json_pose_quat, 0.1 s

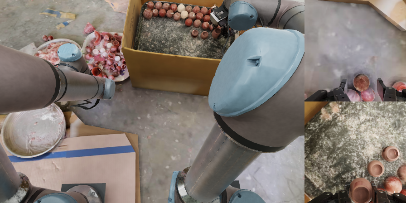R 671 -298 272, 16 0 -99, 83 54 14, 37. L 510 286 45, -1 0 -100, 9 100 0, 57. Camera 85 -2 900, 39 -1 -92, -2 -100 1
{"right": {"position": [0.671, -0.298, 0.272], "rotation": [0.073, 0.478, 0.875, 0.040], "gripper": 0.037}, "left": {"position": [0.510, 0.286, 0.045], "rotation": [0.003, -0.045, -0.999, 0.001], "gripper": 0.057}}

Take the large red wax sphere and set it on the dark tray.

{"right": {"position": [0.676, -0.299, 0.245], "rotation": [0.064, 0.478, 0.875, 0.037], "gripper": 0.000}, "left": {"position": [0.508, 0.286, 0.020], "gripper": 0.056}}
